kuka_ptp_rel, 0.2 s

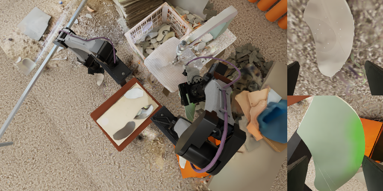R joints 16 76 36 -51 -12 -48, 145 -177 31, -8 19 -98, 89 -42 -16, 68. L joints 110 198 88 24 7 63, -93 456 -447, 10 11 -99, 74 -68 0, 84. Camera -91 -108 747, 12 13 -98, 74 -68 0

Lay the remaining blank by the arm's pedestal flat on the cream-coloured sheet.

R: PTP_REL {A1 -0.08, A2 -0.13, A3 0.12, A4 0.00, A5 -0.08, A6 -0.08}
R: GRIP(26.8)
L: PTP_REL {A1 -0.03, A2 -0.04, A3 -0.01, A4 -0.05, A5 0.03, A6 -0.02}
L: GRIP(83.9)
